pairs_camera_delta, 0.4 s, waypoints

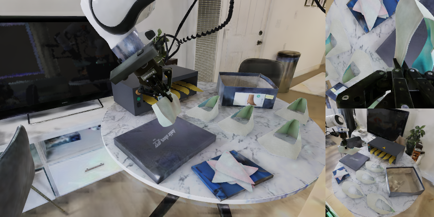R 18 -31 563, 58 73 37, -81 44 39, 5. Camera 445, -2 -89 -45

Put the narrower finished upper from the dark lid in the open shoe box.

position x=+112 y=-62 z=+86 rotation rx=+0.3 ry=-5.6 rz=-3.4 grip=-5
